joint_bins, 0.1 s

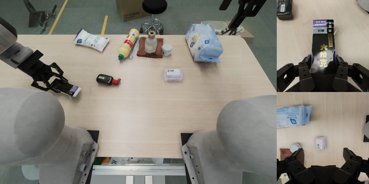R joints 0 -41 1 -153 1 112 46, 329 -245 313, 0 1 -100, -100 2 0, 85. L joints 5 17 31 -148 -33 125 132, 260 378 26, -23 -55 -81, -92 38 0, 48. Camera -37 -2 521, 48 2 -88, 3 -100 -1

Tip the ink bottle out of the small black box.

128 128 128 128 128 128 128 255 127 128 128 128 129 129 127 25
